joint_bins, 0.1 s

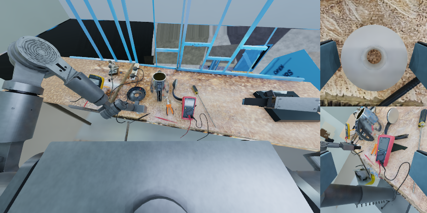R joints 85 22 49 112 19 44 -85, 315 -408 278, 43 77 -47, 42 -63 -66, 82. L joints -24 96 63 -117 -43 36 -141, 415 161 33, 42 -6 -91, -14 -99 0, 76. Torso joints 267. Base. Head 0 58. Camera 76 -1 625, 53 0 -85, 0 -100 0

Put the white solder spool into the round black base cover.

128 128 128 128 128 128 128 255 129 128 128 128 128 128 128 237 128 128 128 128 128 128
